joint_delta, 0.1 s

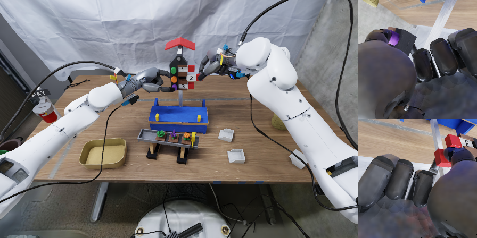R joints -32 -28 -27 -119 -45 -39 52, 602 -43 256, 3 36 -93, -98 21 5, 9, tips -63 -156 216, -65 -174 217, -31 -144 124, -10 -148 122, 4 -150 110. L joints 32 38 32 -82 -1 -19 -15, 602 62 212, -2 -87 -50, 100 -2 1, 38, tips -53 138 227, -52 187 228, -23 143 133, -4 147 129, 10 155 118. Camera 42 15 612, 69 3 -73, 3 -100 -1

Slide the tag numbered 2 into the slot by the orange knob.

R505506491503495495500491m500500500 L500500500500500500500487t500500500i500500500
